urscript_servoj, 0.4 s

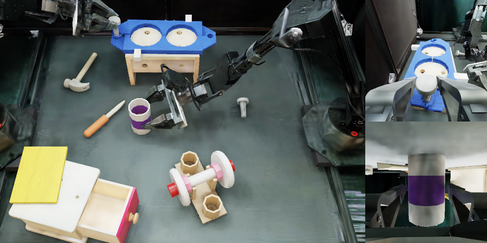R joints -18 33 29 140 51 -161, 51 72 52, -24 93 -28, -97 -25 0, 62. L joints 64 -4 42 -93 52 125, 272 149 193, 11 -94 -34, -99 -11 -2, 31. Camera -500 -11 857, 55 -3 -84, -2 -100 2
servoj([-0.3166, 0.5674, 0.5050, 2.4458, 0.8901, -2.8155]) # right
rq_move(4) # right
servoj([1.1226, -0.0622, 0.7402, -1.6293, 0.9001, 2.1858]) # left
rq_move(128) # left

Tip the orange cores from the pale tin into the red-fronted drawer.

rq_move(0) # right
servoj([1.1227, -0.0636, 0.7543, -1.6369, 0.9019, 2.2021]) # left
rq_move(183) # left
